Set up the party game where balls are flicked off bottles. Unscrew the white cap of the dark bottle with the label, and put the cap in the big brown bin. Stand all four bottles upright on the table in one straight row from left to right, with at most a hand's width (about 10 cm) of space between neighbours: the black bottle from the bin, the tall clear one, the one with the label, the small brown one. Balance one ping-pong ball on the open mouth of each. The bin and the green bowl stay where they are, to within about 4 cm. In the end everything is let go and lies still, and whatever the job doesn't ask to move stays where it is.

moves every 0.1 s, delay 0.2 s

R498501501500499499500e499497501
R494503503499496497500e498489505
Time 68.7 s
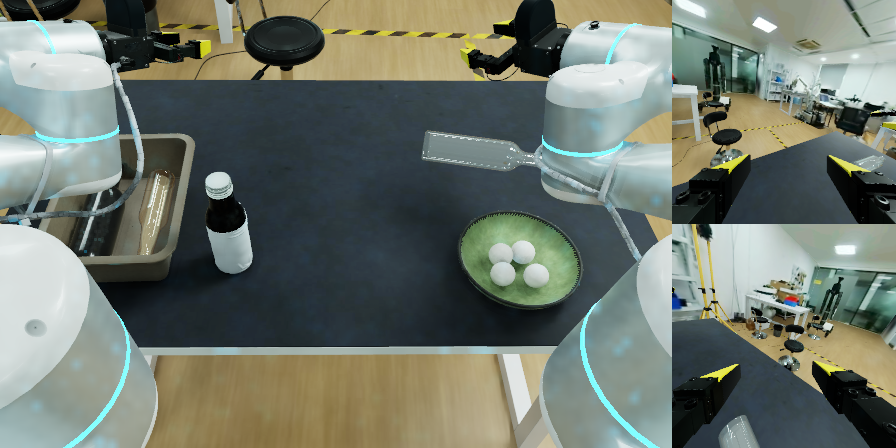C549 R566633476443530576575481564082e649591330 L443633471562530572578482440082e362586325

R488506505498492494500e495479510
R486512507497488490500e492470515
R484520506495486487500e488463520
R488529504493485484500e483458523
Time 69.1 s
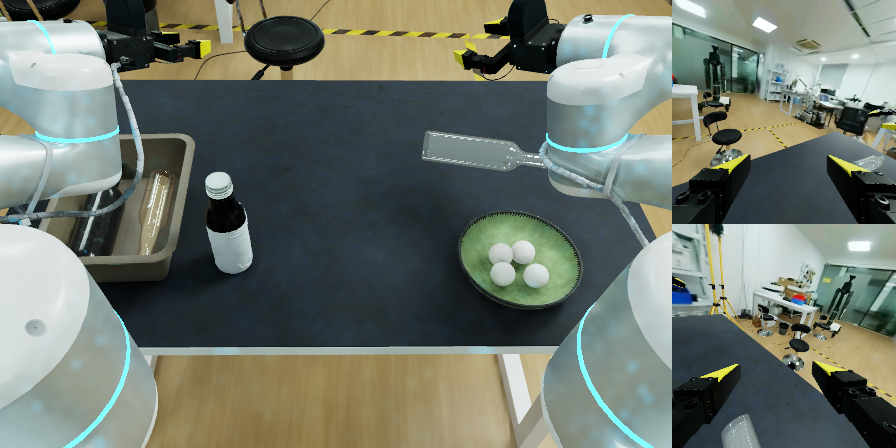C549 R560635477436537568565478573082e647584333 L443633471562530572578482440082e362586325

R492537499490484481500e479455525
R501543495487484479500e475455525
R512546491485486478500e471457525
R524546489484488478500e470461524
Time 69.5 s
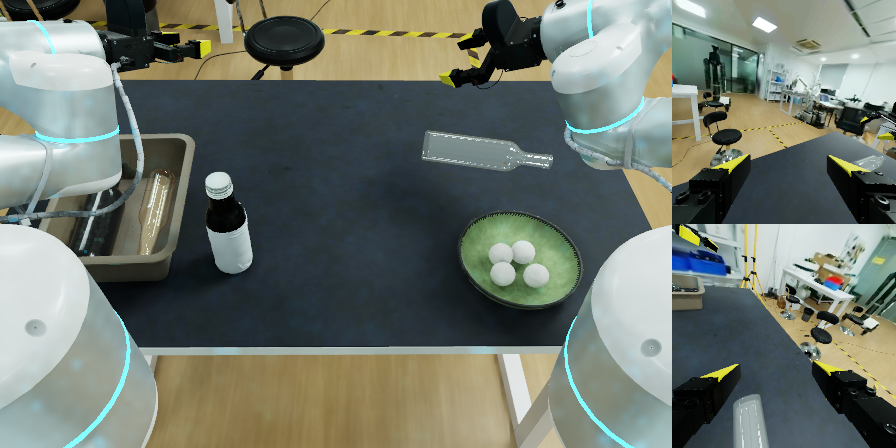C549 R555649474434562543539478590082e639567341 L443633471562530572578482440082e362586325

R531543486484490478500e469466523
R537536486486493479500e471472520
R536528487488495482500e474478516
R530520489490497486500e480485513
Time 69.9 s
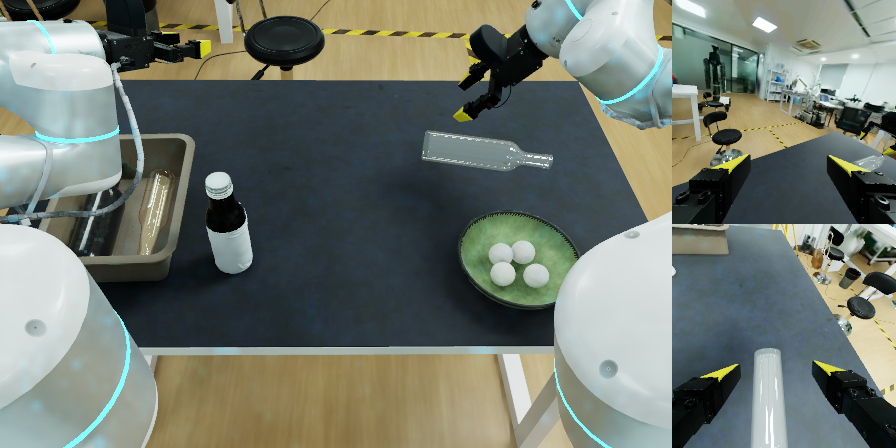C549 R566666467452586517520492598082e629553350 L443633471562530572578482440082e362586325

R520511495494498491500e487492508
R508504499498499496500e494497504
R503501501
hold
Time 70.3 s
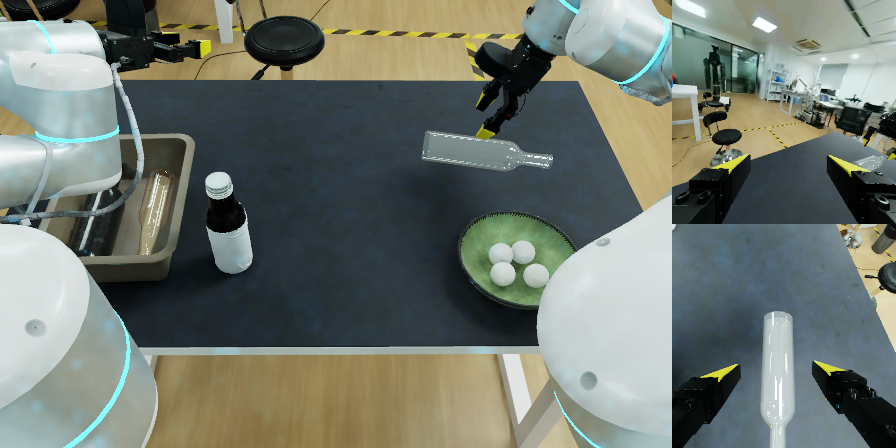C549 R574671464463593506516500599082e623548353 L443633471562530572578482440082e362586325

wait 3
R501507500500501500500
R501513500
R501511499
R501510500500501500500
